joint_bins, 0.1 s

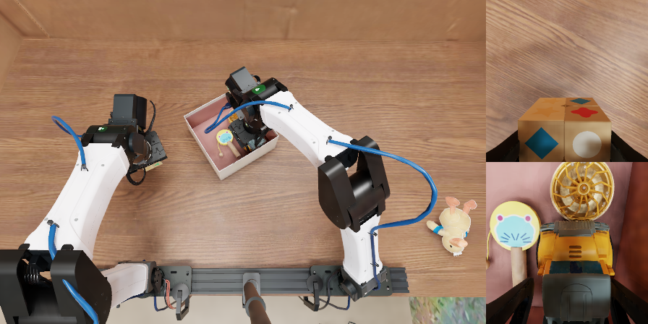R joints 33 127 103 -57 -1 -1, 390 5 55, 12 8 -99, 56 -83 0, 62. L joints -1 86 59 -50 -7 -26, 304 268 103, 23 12 -97, 44 -90 -1, 50. Camera 63 35 791, 31 -2 -95, 0 -100 2

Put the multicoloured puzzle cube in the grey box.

128 128 128 128 128 128 171 128 128 128 128 128 128 91
